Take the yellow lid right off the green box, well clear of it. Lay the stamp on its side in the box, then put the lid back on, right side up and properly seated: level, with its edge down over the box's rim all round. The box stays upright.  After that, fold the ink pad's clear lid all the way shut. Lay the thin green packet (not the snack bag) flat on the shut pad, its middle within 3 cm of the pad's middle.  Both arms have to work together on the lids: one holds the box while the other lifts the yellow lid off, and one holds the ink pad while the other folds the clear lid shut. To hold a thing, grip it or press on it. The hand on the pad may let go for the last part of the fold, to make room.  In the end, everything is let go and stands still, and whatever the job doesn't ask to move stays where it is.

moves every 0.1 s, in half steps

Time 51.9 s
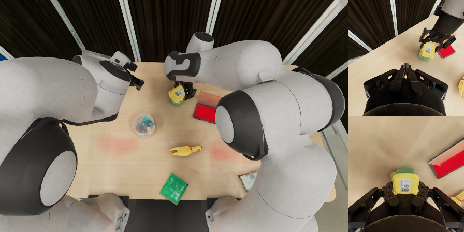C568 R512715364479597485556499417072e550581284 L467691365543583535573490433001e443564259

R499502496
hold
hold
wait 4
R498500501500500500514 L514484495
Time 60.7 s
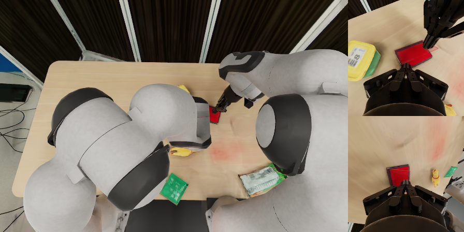C568 R552711340457587476473462411001e564571272 L531720339544583534572491431001e477581268

R496518491 L471488477
R497518495 L459482468
R496524491 L469474473
R496528491 L480466485
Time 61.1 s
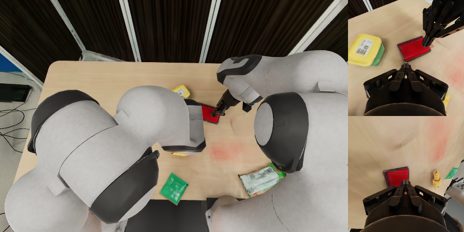C568 R551716337457587476473462411001e564572274 L524716334543584534572491431001e473576264

R495528493 L490458490
R497520500 L498468497
R497514500 L498488497
R498508501 L500504500
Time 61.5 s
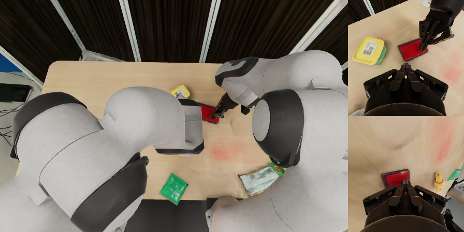C568 R551719336457587476473462411001e563573275 L523712333543584534572491431001e469573262

R498508501
R500508503 L502496503
R500510503
R500508503
R500508503
R500508503
R500508503
R500508503
R500508503
R500508503
R500508503
R500500503 L494490492490500500499
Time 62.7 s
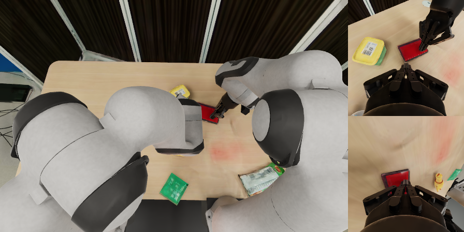C568 R551719336457587476473462411001e563573275 L523712333543584533572490431001e469572262

R500492503 L491480484480502500499
R498472501 L489474488477502499499
R498474501 L489478481476502500499
R499462498 L492480479474502501499
